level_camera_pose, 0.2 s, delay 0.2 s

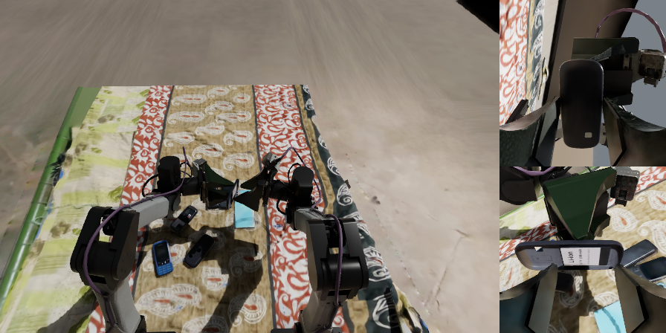R -19 691 444, -97 0 25, 24 31 92, 63. L -58 692 451, 96 15 23, 8 -96 28, 47. Camera 881, 1 79 62, 100 -1 0
R495673361403500525524531592063 L486673363596515523508404528047

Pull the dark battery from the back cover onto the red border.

R492672362403499526525530592063 L486673363596515523508404528003
